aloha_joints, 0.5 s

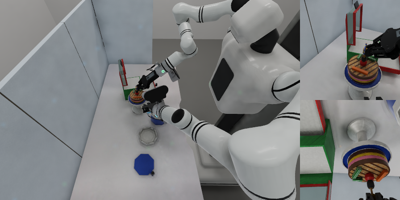R joints 57 84 -157 -115 8 75 -83, 445 -94 200, 76 16 -63, -21 98 0, 10. L joints -57 -71 165 96 156 7 -235, 394 8 175, 38 -67 -64, -87 -50 0, 16. Camera 375 431 730, 0 -64 -77, -100 -1 0
[-0.993, -1.246, 2.882, 1.683, 2.720, 0.114, -4.108, 0.26, 0.996, 1.470, -2.734, -2.010, 0.146, 1.310, -1.450, 0.17]

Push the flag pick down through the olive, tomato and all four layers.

[-0.993, -1.246, 2.882, 1.683, 2.720, 0.114, -4.108, 0.25, 0.969, 1.486, -2.730, -1.996, 0.120, 1.302, -1.467, 0.00]
